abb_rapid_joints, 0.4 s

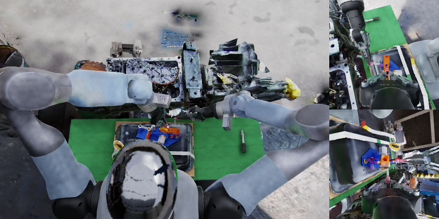R joints -115 -43 44 104 -27 37 35, 376 -86 670, -2 87 -49, 12 48 87, 12. L joints 96 75 -69 -116 -91 18 33, 323 -33 716, -7 -32 -94, -97 24 0, 8. Camera -28 -38 1726, 38 1 -92, 6 -100 1
T_ROB_R: MoveAbsJ [-114.7,-42.6,43.9,104.3,-27.0,36.5,35.1], vmax, fine, tool0;
T_ROB_R: g_MoveTo 12.0;
T_ROB_L: MoveAbsJ [96.1,75.2,-68.7,-116.3,-91.2,17.9,32.6], vmax, fine, tool0;
T_ROB_L: g_MoveTo 7.8;

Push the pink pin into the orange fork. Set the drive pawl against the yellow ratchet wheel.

T_ROB_R: MoveAbsJ [-116.4,-44.6,42.7,103.8,-27.7,35.0,38.1], vmax, fine, tool0;
T_ROB_R: g_MoveTo 0.0;
T_ROB_L: MoveAbsJ [100.2,74.4,-71.5,-115.7,-89.1,20.9,31.2], vmax, fine, tool0;
T_ROB_L: g_MoveTo 0.0;
